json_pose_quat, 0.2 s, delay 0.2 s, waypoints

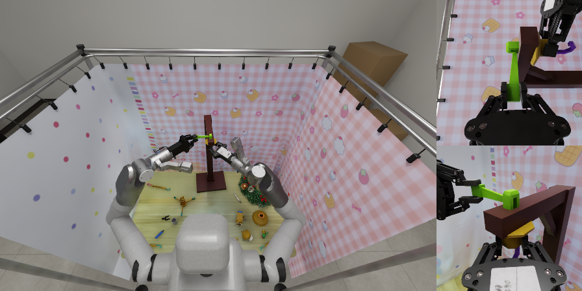R 468 -2 564, 62 78 12, 78 -62 0, 26. L 455 76 620, 68 -74 1, -1 -2 -100, 17. Camera -113 -31 1173, 69 0 -72, 0 -100 1
{"right": {"position": [0.468, -0.002, 0.564], "rotation": [0.326, -0.598, -0.288, -0.673], "gripper": 0.026}, "left": {"position": [0.455, 0.076, 0.620], "rotation": [0.251, -0.263, 0.654, -0.663], "gripper": 0.017}}

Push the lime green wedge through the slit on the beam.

{"right": {"position": [0.466, 0.000, 0.564], "rotation": [0.329, -0.596, -0.286, -0.674], "gripper": 0.014}, "left": {"position": [0.455, 0.070, 0.620], "gripper": 0.003}}
